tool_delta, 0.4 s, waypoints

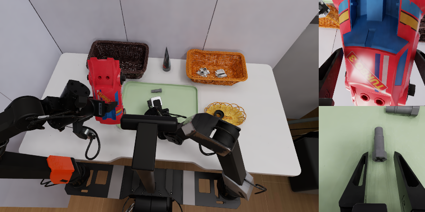R -21 767 423, -23 49 84, 97 2 25, 31. L -189 556 331, 34 67 66, -94 18 29, 90. Camera 799, 0 87 49, 100 -1 0

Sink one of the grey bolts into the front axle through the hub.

R489501511500498499474 L500500500500500500460
